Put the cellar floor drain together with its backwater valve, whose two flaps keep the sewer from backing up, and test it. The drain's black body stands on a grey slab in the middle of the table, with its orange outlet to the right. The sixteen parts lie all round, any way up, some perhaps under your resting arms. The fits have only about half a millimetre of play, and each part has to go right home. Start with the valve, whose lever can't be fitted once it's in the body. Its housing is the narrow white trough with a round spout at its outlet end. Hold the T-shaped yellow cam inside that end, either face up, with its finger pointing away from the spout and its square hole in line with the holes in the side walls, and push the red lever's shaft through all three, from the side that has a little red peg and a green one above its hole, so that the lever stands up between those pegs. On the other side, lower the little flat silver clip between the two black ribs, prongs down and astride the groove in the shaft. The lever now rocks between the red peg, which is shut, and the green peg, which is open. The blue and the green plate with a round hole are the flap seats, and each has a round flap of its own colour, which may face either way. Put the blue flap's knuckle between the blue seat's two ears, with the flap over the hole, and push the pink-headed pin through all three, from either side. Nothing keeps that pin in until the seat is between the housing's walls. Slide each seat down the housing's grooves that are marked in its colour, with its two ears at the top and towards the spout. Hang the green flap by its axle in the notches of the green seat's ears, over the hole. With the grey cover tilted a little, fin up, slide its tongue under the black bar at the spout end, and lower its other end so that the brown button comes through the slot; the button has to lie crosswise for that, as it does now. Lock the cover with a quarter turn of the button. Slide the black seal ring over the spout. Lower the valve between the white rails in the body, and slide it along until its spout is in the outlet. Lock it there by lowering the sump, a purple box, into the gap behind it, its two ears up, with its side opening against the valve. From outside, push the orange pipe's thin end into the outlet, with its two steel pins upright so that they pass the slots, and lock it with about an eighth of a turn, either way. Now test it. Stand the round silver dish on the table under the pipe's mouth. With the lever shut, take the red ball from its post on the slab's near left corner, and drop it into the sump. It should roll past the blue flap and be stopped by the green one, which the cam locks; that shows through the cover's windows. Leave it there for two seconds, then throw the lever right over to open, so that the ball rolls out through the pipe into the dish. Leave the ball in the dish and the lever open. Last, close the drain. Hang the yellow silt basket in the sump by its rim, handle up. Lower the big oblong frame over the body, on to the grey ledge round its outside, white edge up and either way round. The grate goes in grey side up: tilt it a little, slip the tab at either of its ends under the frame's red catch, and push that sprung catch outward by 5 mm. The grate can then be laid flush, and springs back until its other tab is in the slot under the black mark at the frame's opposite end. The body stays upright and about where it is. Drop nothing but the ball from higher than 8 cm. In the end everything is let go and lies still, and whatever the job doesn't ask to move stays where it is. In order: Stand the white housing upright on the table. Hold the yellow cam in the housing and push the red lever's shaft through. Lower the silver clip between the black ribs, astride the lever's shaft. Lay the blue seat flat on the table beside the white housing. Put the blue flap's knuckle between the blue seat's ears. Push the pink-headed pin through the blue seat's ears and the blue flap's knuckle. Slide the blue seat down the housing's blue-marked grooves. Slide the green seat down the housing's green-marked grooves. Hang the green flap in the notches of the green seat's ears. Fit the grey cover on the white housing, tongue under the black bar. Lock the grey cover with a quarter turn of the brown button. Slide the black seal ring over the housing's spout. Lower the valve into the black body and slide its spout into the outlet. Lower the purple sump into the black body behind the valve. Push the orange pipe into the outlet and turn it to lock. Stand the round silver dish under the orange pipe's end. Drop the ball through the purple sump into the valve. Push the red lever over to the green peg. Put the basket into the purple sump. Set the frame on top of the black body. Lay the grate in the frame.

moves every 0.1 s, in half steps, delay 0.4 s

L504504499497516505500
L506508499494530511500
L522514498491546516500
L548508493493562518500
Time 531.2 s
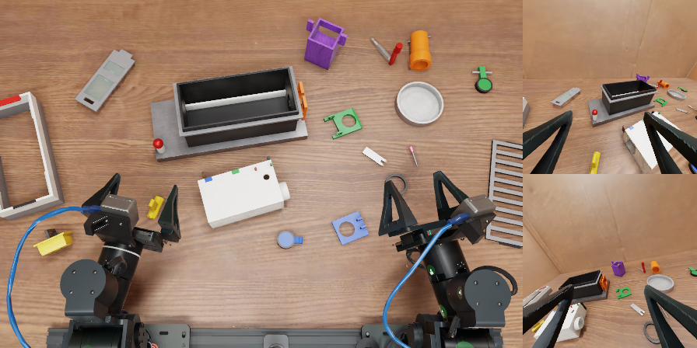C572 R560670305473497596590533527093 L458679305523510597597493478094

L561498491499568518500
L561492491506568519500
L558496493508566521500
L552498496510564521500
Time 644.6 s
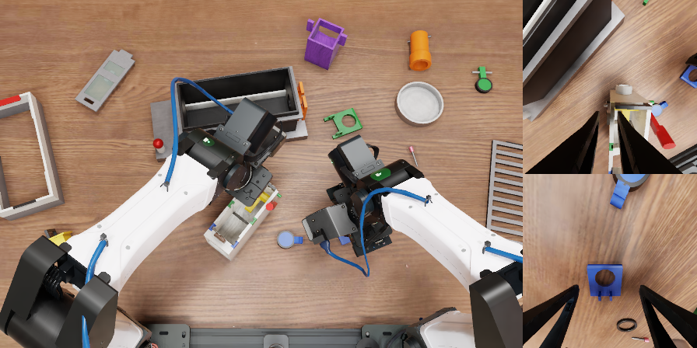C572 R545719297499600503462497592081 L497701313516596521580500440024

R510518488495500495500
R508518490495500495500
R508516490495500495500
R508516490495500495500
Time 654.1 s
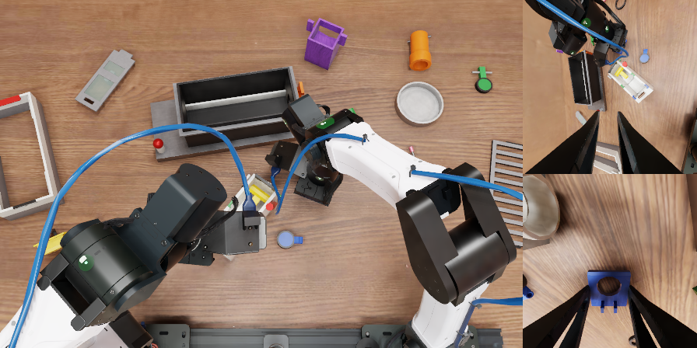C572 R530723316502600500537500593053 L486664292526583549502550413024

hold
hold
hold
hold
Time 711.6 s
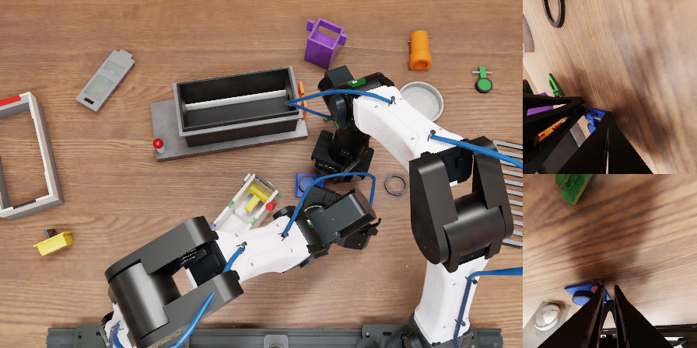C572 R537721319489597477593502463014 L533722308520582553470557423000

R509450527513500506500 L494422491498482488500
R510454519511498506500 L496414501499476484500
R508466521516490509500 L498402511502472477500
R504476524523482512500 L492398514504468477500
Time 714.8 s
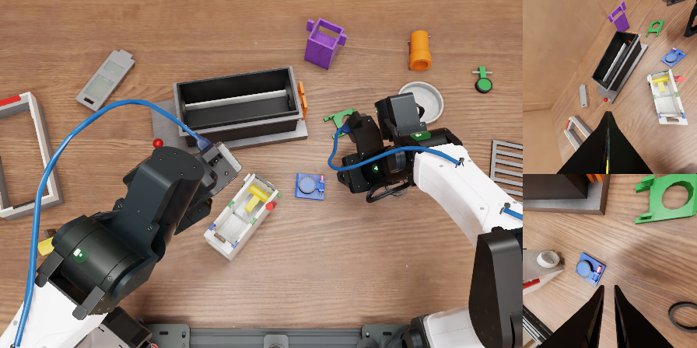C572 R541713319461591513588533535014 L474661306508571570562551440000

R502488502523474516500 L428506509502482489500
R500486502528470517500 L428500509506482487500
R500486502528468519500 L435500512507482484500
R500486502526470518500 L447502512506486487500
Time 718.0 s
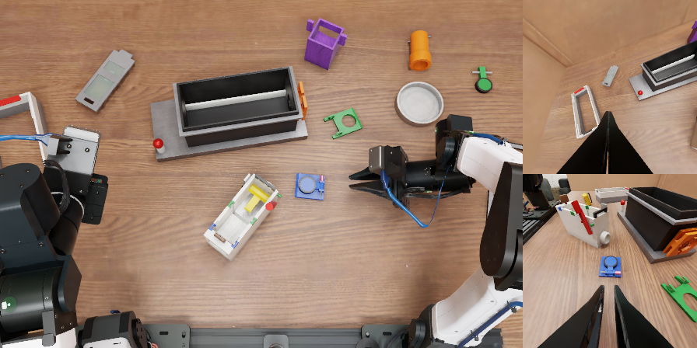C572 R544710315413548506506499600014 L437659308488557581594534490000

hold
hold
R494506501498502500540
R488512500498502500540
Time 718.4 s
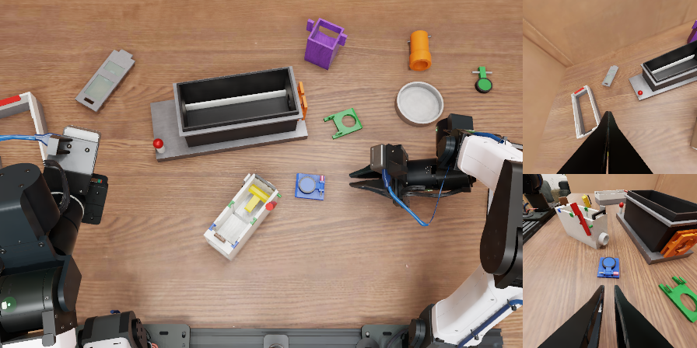C572 R544709316412547506506498600014 L437659308488557581594534490000

R483518495496504501540
R477522484490504502528
R471526473486502503516
R469524473484502503500
R469522473486502503500
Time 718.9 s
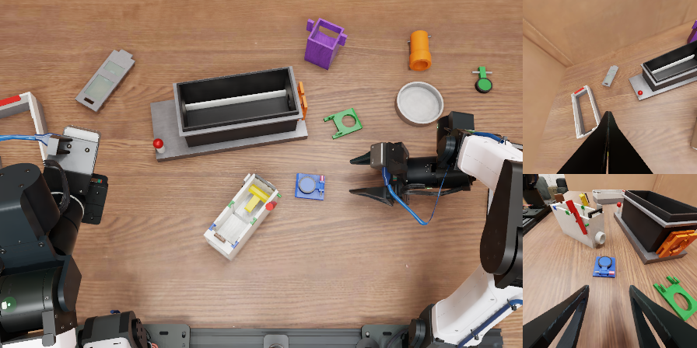C572 R545710318412547509507494600059 L437659308488557581594534490000

R469524473484502501500
R469524473484502501500
R471524475486502501500
R471526473484502501500
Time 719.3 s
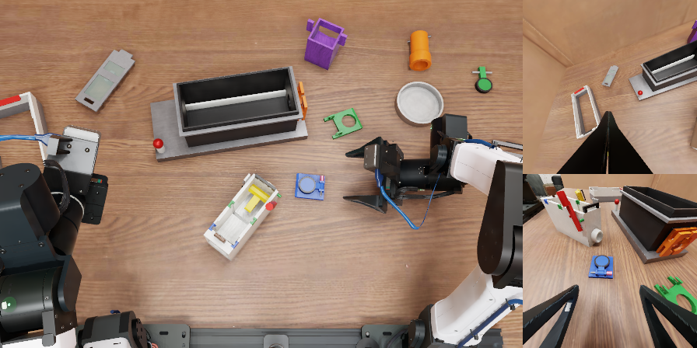C572 R542713319413547512509493599081 L437659308488557581594534490000

R471530473484502501500
R471530475484500501500
R475528472484500499500
R477526474486500499500
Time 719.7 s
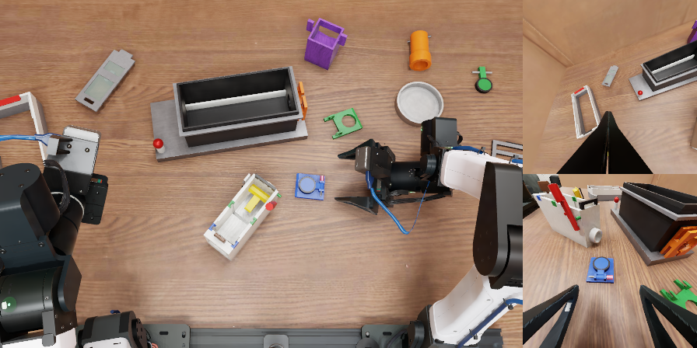C572 R539715319413547513511492599081 L437659308488557581594534490000

R479524475486500499500
R479526475486500499500
R479528475487500498500
R483524475487500498500
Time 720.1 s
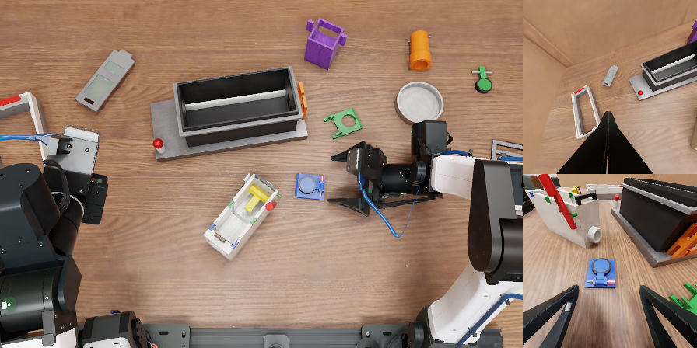C572 R536718319412546513511494599081 L437659308488557581594534490000

R487520472487500496500
R491516475489500496500
R491514475491498496500
R492514477491498498500
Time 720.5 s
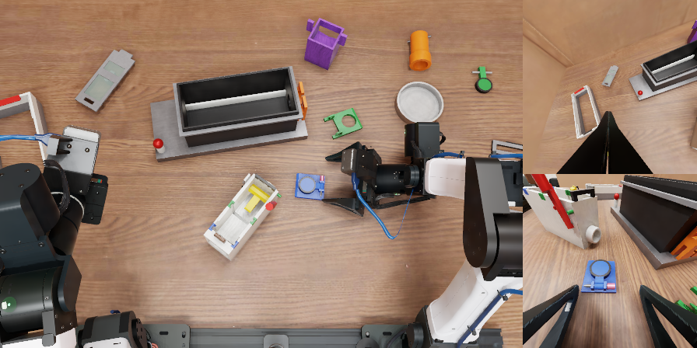C572 R534720319412546513511494599081 L437659308488557581594534490000

R492514477491498498500
R494512481493500497500
R498508488
R499504496
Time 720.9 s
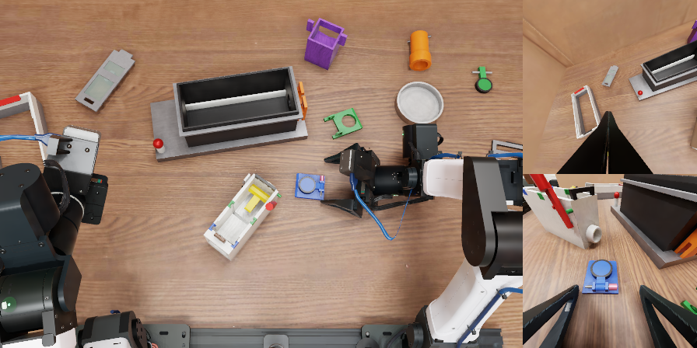C572 R533720318412546512512496599081 L437659308488557581594534490000

hold
R500500500500500498460
R500500500502498498460
R500500500502500498460
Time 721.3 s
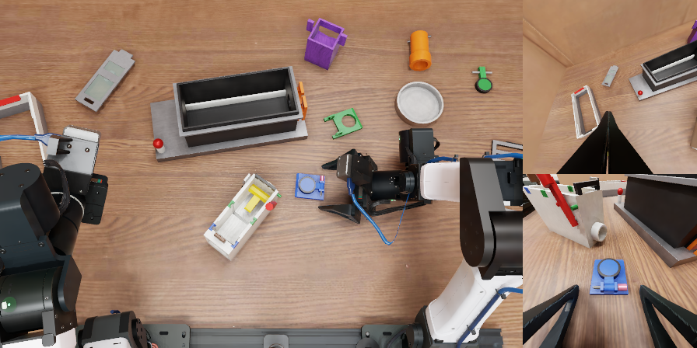C572 R532722316412547510511500599081 L437659308488557581594534490000

R500500502502500498460
R502500502502500498460
R502500502502500498460
hold
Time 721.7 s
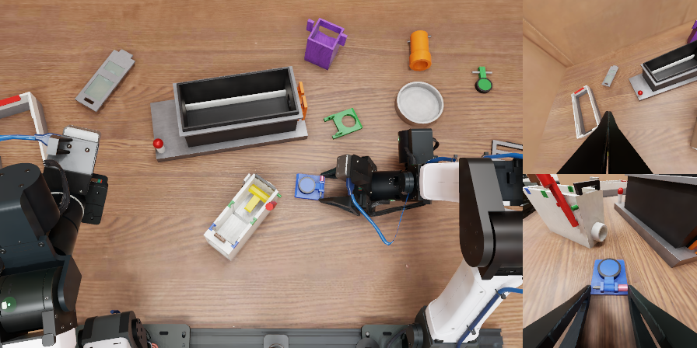C572 R532722316412547510511500599048 L437659308488557581594534490000

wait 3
R501472506510500498490
R499442508518500499490
R500434488511516496490
R500438465501528494490
R498452447482540491490
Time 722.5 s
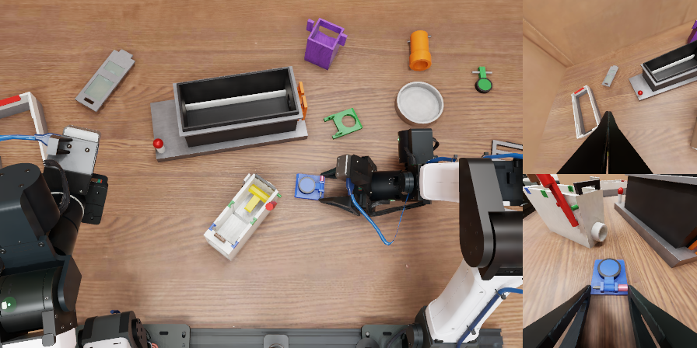C572 R532722316412547510511500599048 L437659308488557581594534490000

R501462449475548488490
R500464457475552488490
R503468461475556486490
R501472461471556485490
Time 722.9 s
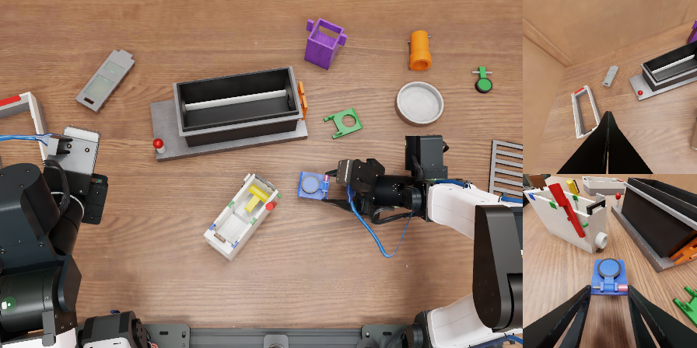C572 R533713312418553521518490598048 L437659308488557581594534490000

R502472465473558485490
R501472473475560484490
R502472479475562484490
R498462488477564484490
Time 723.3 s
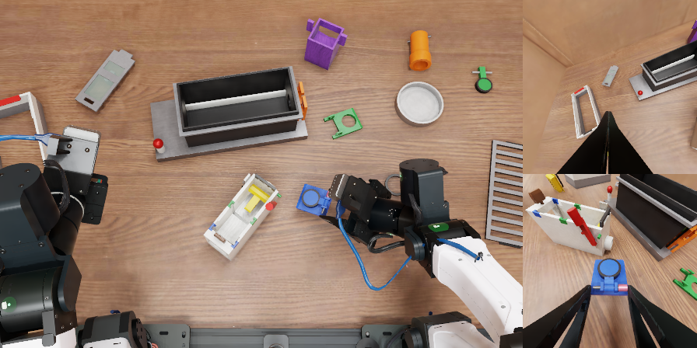C572 R532707304429562532536493593048 L437659308488557581594534490000

R488444500483564487490
R481436506488564490490
R479440506486566490490
R476444504484566493490
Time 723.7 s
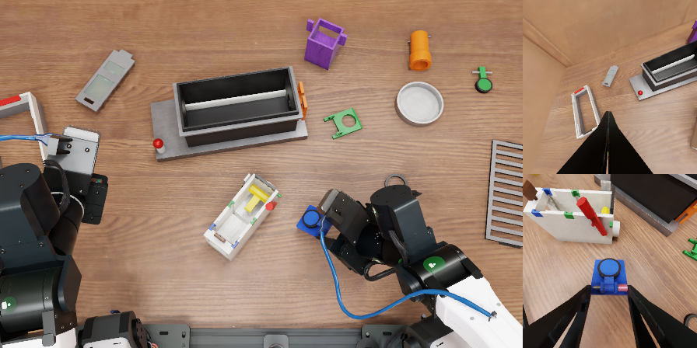C572 R531706292450579535557500582048 L437659308488557581594534490000

R470448505483564495490
R464450505481564497490
R456450504482562499490
R451456501480560502490
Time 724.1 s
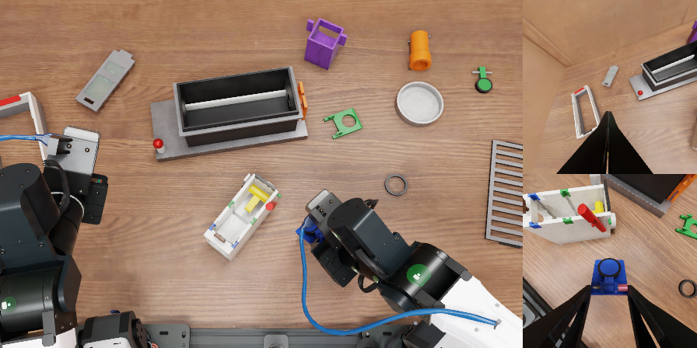C572 R529699287470589535574498567048 L437659308488557581594534490000

R449460499478558504490
R445464498477556506490
R440466497475554507490
R436470495471554509490
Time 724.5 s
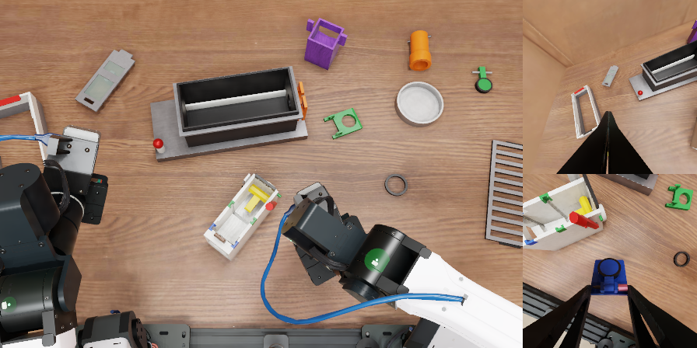C572 R526694285491595529589495545048 L437659308488557581594534490000

R434474494468552512490
R431478492466552514490
R432480494464552513490
R432484496464552515490
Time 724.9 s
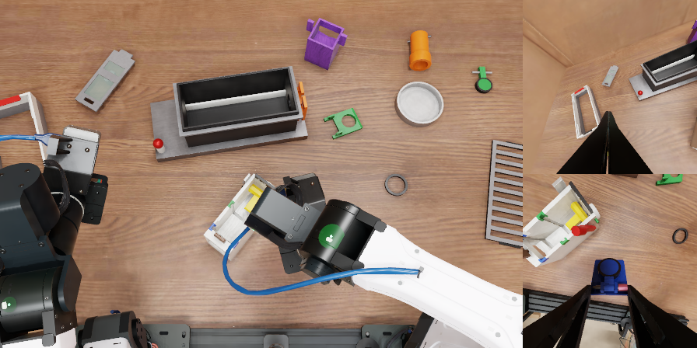C572 R521689284503598519597493522048 L437659308488557581594534490000

R431486502464552515490
R434488506462554517490
R430488509461552517490
R433492510461552519490
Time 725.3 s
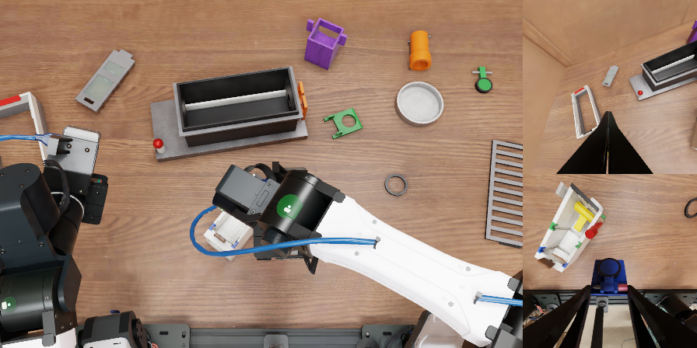C572 R513686283504600503600496501048 L437659308488557581594534490000

R429494511461552521490
R433494512461550521490
R439494513465544521490
R447494512469538518490
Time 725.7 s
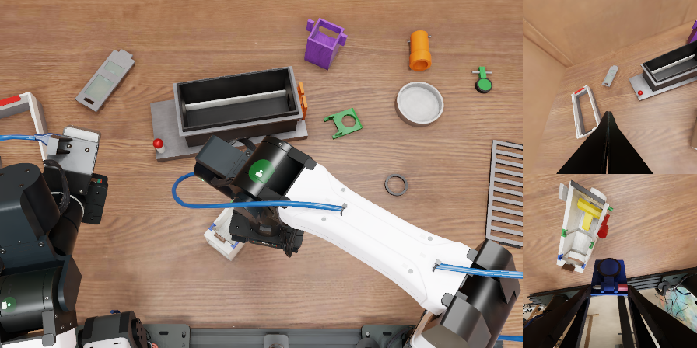C572 R505685284500599487598497478048 L437659308488557581594534490000

R454494513473532517490
R458496514477528517490
R462496515481524516490
R462496515482522515490
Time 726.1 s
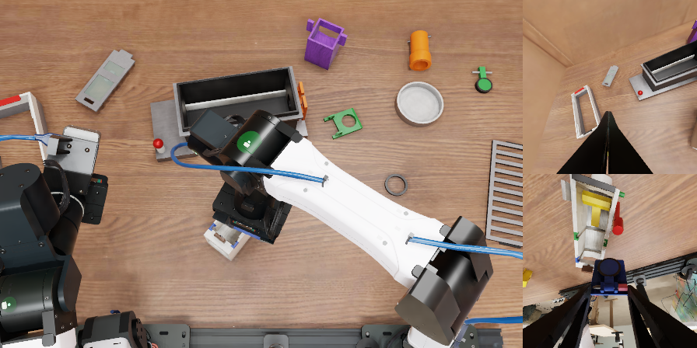C572 R497686286489596474591499459048 L437659308488557581594534490000

R461496517484522515490
R463496519484522515490
R469496518486518513490
R474494515488514510490
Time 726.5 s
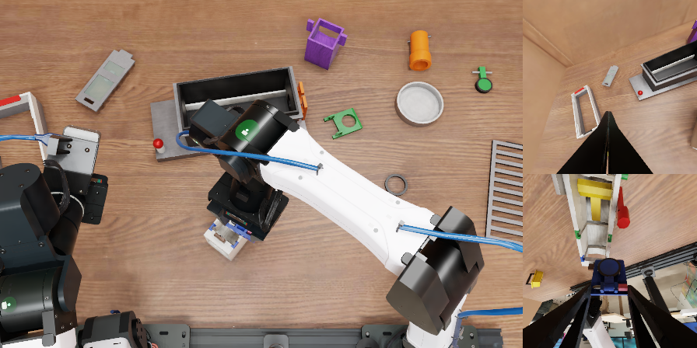C572 R494686287483593467586498449048 L437659308488557581594534490000

R476494515492510510490
R478494514494510509490
R480494514494508509490
R480494514494508509490
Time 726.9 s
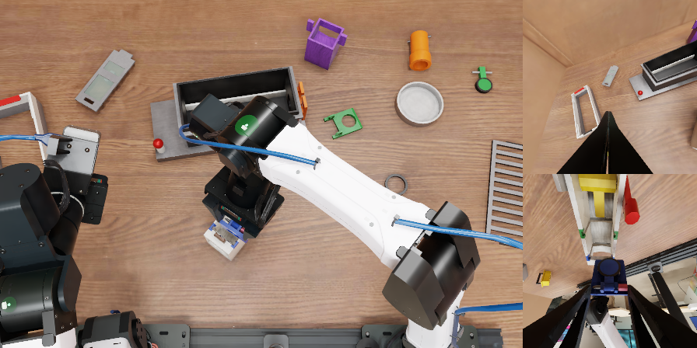C572 R492686288478591465583498444048 L437659308488557581594534490000

R486496511495506507490
R491498504497504505490
R494498501
hold
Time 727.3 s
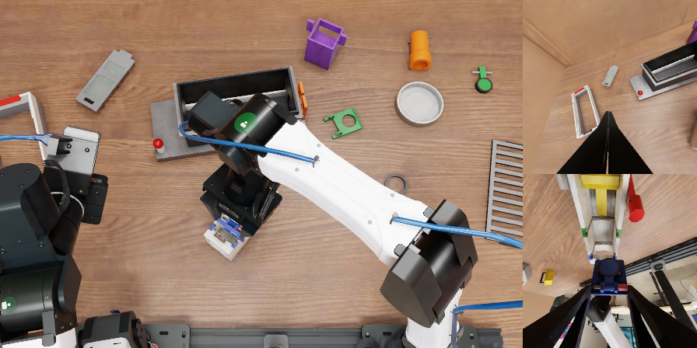C572 R490686288476590464582499442048 L437659308488557581594534490000

hold
hold
hold
R498506498
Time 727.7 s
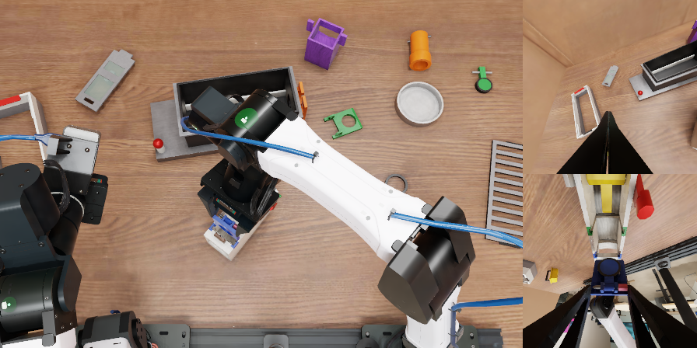C572 R489686289473589463580500440048 L437659308488557581594534490000

R495510497
R495514493498500500490
R496518489
R497522482
R500526478493500495490
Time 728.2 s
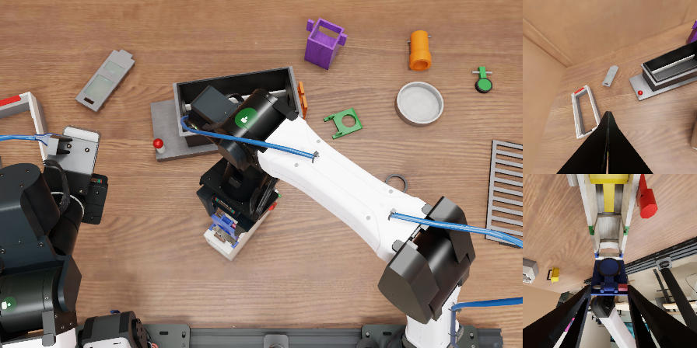C572 R488685289472588463580500440048 L437659308488557581594534490000

R504526479493500495490
R506522479493498493490
R506516479495498495490
R507516480495496495490
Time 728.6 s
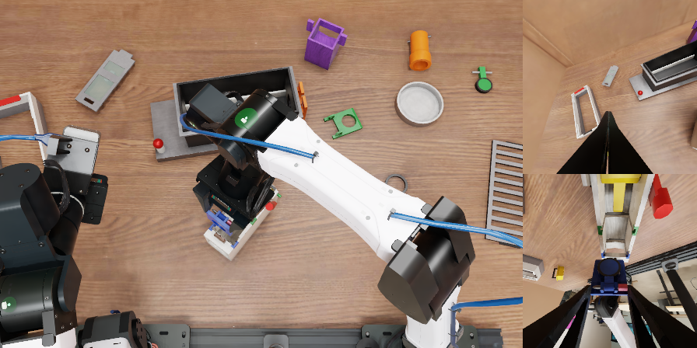C572 R486686291468588465579504439048 L437659308488557581594534490000

R507514480495496495490
R508514478495496495490
R507512480497496494490
R504506487
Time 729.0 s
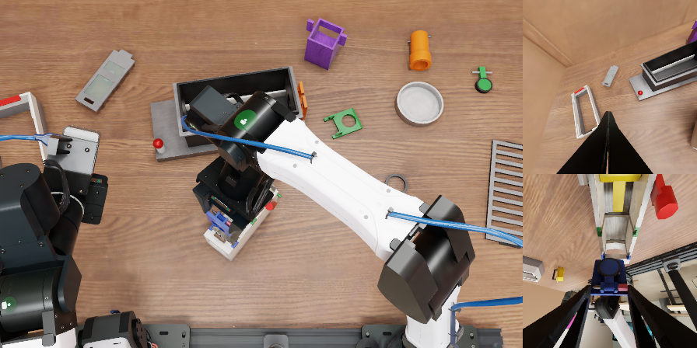C572 R486687291468588465579504438048 L437659308488557581594534490000

R501500494
hold
hold
hold
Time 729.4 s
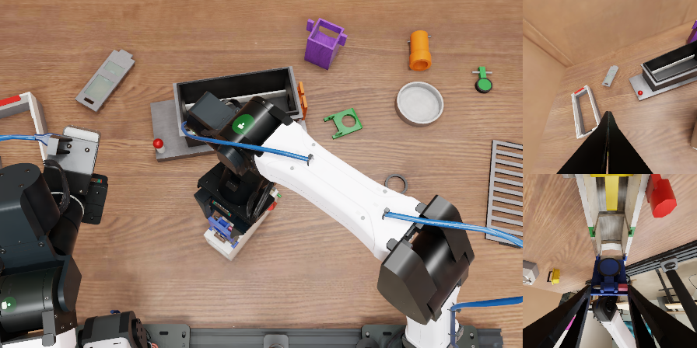C572 R487689289470588463579501439048 L437659308488557581594534490000

hold
R504502497
R506506497
R506502497
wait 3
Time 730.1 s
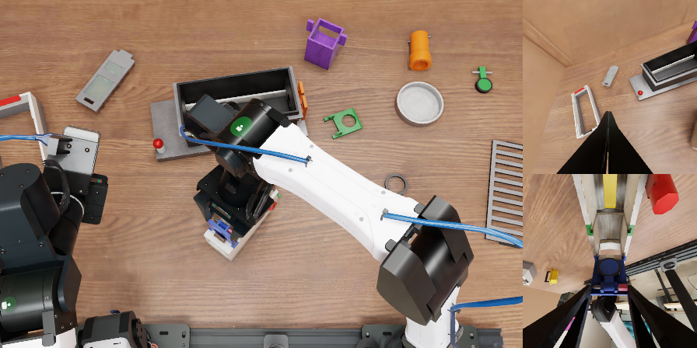C572 R487689288471588462580500439048 L437659308488557581594534490000

hold
hold
hold
hold
hold
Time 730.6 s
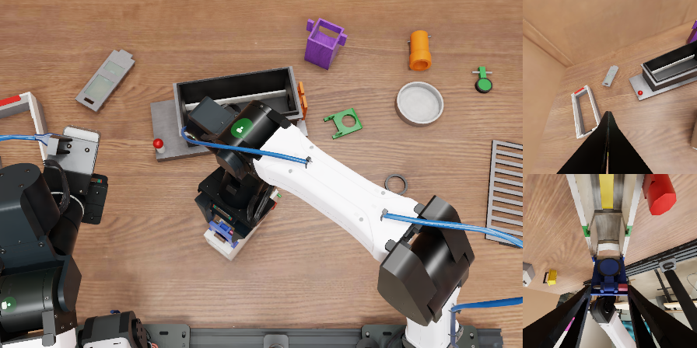C572 R487690288471588462580500440048 L437659308488557581594534490000

hold
hold
hold
hold
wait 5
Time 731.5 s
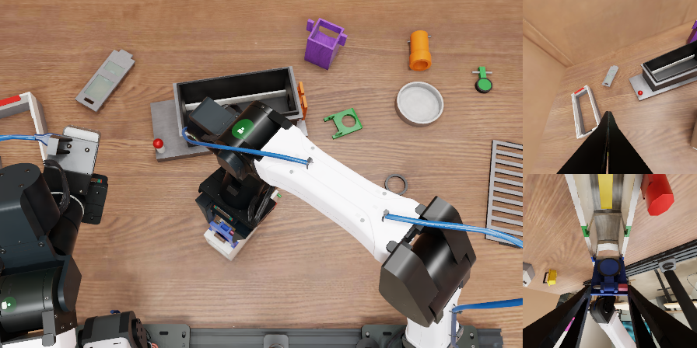C572 R487690288472588462580500440048 L437659308488557581594534490000

hold
R499496504
R499496508
R499496508
R498496509
R498496509
R498496509
R498496509
R497496507
R497498505
hold
R500504502
R502506502
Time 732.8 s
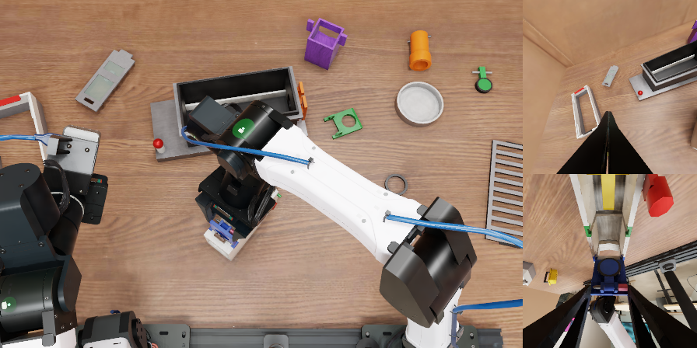C572 R487689288471588463580501440048 L437659308488557581594534490000

R502506502
R502506502
R500506500
R500506498
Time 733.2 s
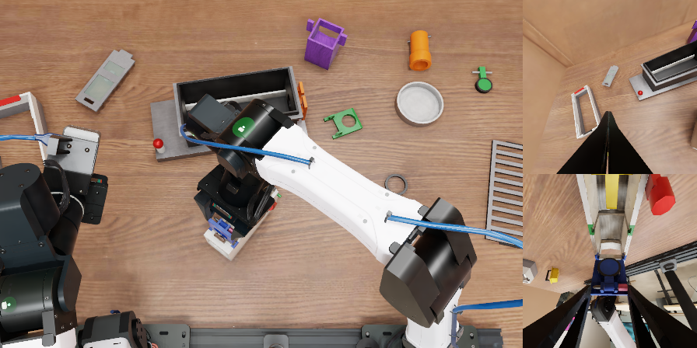C572 R487688288471588464580502440048 L437659308488557581594534491000

R500506498
R500506498
hold
hold
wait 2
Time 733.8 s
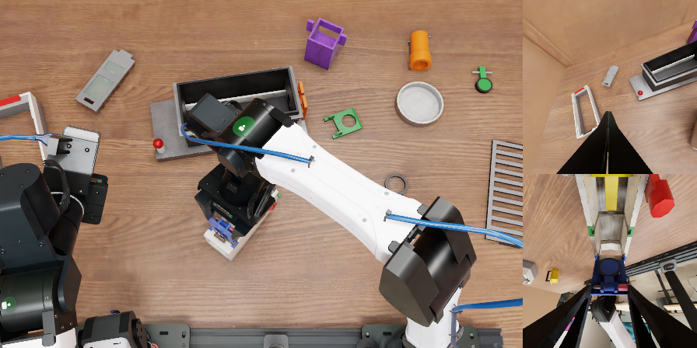C572 R487689289471588463580502440048 L437659308488557581594534491000

R502506500
R504512497498502498490
R504512497
R506512497
R504510497
R504510497
R504510497
R504510497
R504506499
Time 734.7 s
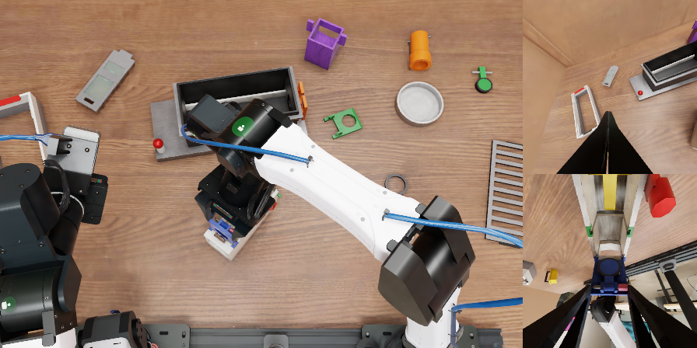C572 R487689288471588462580501440048 L437659308488557581594534491000

R502504500
hold
hold
hold
hold
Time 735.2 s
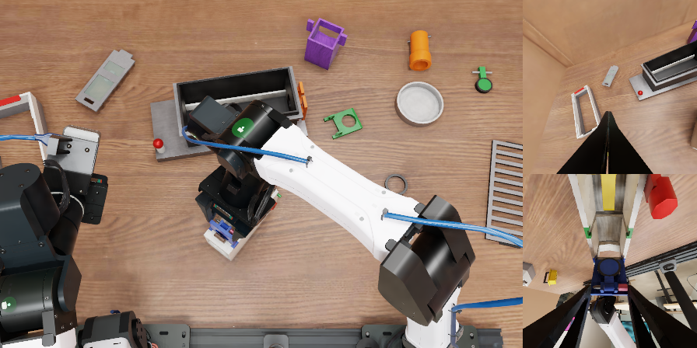C572 R487690288471588462580500440048 L437659308488557581594534491000

hold
R500506502
R498512502
R498512502
R500508502
R500506502
R500506502
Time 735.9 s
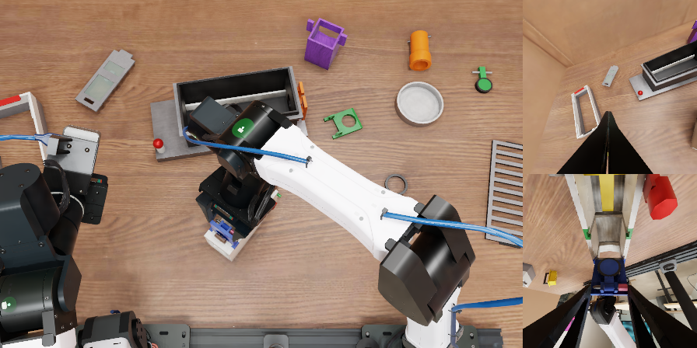C572 R487691288471588462580500439048 L437659308488557581594534491000

R500506502
R500506502
R500506502
R500504502
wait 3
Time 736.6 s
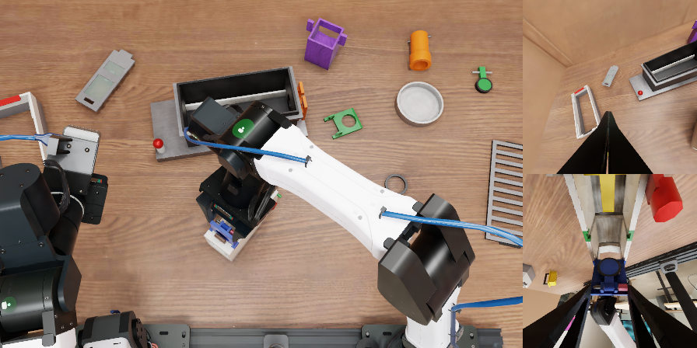C572 R487692288471588462579500439048 L437659308488557581594534491000

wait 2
R500496500
R498496500
R498496500
R498496500
R498496500
R498496500
R498496500
R498496500
R498496500
R498496502
R498496500
R498496502
R498496502
R498502500
R498508500
R500512500
R502518500
R503524495
R505526495
R507526493
